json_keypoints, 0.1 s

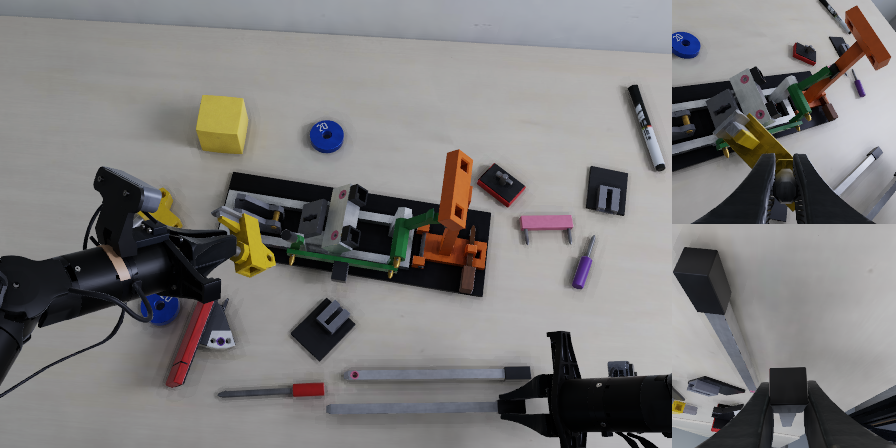R 177 -209 64, 4 68 -73, -98 -11 -16, 17. L 278 138 239, 53 -65 -54, -47 -76 46, 11. Camera -1 -14 951, 40 4 -91, 10 -99 0
{"right": {"points": [172.3, -291.0, 151.4, 195.1, -207.1, 66.6, 159.0, -211.2, 60.8]}, "left": {"points": [214.1, 216.1, 303.8, 270.4, 125.8, 246.2, 285.1, 149.6, 231.8]}}

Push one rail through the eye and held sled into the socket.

{"right": {"points": [175.2, -293.4, 194.2, 202.6, -212.8, 109.1, 184.1, -216.2, 102.3]}, "left": {"points": [245.0, 198.7, 317.3, 297.1, 112.3, 251.5, 303.7, 127.4, 240.0]}}
